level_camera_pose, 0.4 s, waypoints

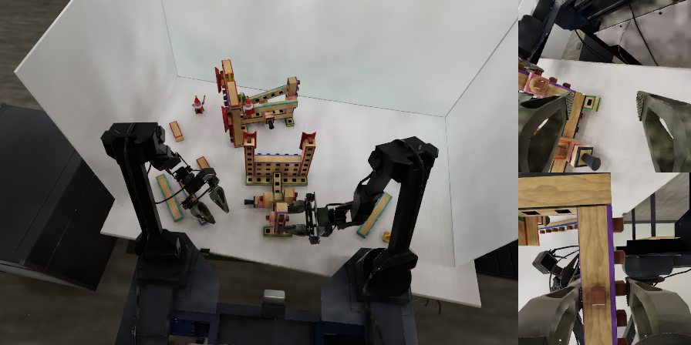R 76 867 336, -97 26 0, -1 -5 -100, 43. L -115 880 358, 65 44 -62, -69 69 -24, 61. Camera 996, 1 87 50, 100 -1 0
R519717334403526500499495400043 L471720340565544438431569476061

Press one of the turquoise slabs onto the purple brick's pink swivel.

R520718333404527500498493400000 L448723350544572446410530467061
